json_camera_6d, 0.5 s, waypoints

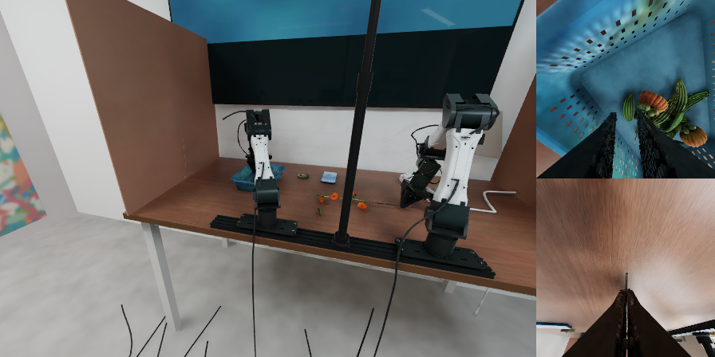R 553 107 887, -31 86 40, -16 37 -91, 1. L -61 -39 1179, 5 92 40, 69 26 -68, 28. Camera 459, 0 -92 -38
{"right": {"position": [0.553, 0.107, 0.887], "rotation": [0.937, 0.350, -0.021, -0.159, 0.372, -0.914], "gripper": 0.001}, "left": {"position": [-0.061, -0.039, 1.179], "rotation": [0.726, -0.306, 0.616, 0.686, 0.259, -0.680], "gripper": 0.028}}

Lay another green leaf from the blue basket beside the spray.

{"right": {"position": [0.554, 0.107, 0.886], "rotation": [0.937, 0.349, -0.021, -0.158, 0.370, -0.916], "gripper": 0.000}, "left": {"position": [-0.065, -0.012, 1.182], "rotation": [0.711, -0.260, 0.653, 0.703, 0.256, -0.663], "gripper": 0.029}}
